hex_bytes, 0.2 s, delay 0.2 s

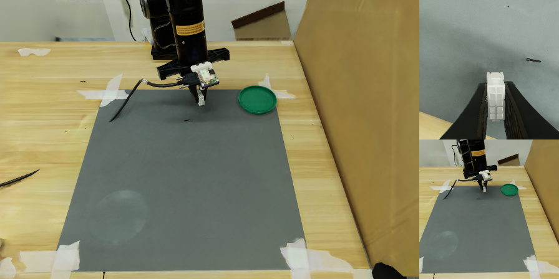R -18 409 428, 11 97 -20, -91 2 -41, 10. Camera 458, 1 80 60, 100 -1 0

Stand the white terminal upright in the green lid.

8397158158138077E1FFF
